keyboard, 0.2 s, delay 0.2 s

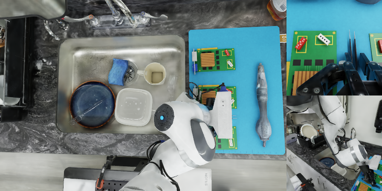R 171 845 -13, 57 82 -1, -1 0 -100, 21. Camera 865, -13 99 8, 99 13 0

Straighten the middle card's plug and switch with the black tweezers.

> r1 w1 x21
